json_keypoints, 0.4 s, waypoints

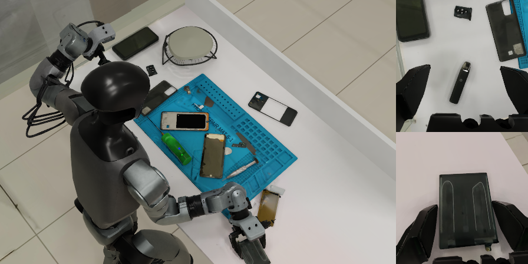R 174 -347 10, -17 -71 -68, -97 22 0, 63. L 188 369 144, 50 -8 -86, -17 -99 0, 82. Camera -201 -585 1284, 33 42 -85, 79 -62 0
{"right": {"points": [194.5, -262.0, 92.2, 214.9, -356.6, 10.0, 133.9, -337.9, 10.4]}, "left": {"points": [128.4, 378.5, 248.1, 179.6, 318.7, 144.2, 196.5, 419.1, 144.7]}}

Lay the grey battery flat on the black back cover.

{"right": {"points": [205.0, -282.7, 118.7, 220.0, -373.9, 34.8, 152.6, -359.1, 35.0]}, "left": {"points": [128.4, 378.6, 248.1, 179.6, 318.7, 144.2, 196.5, 419.1, 144.6]}}
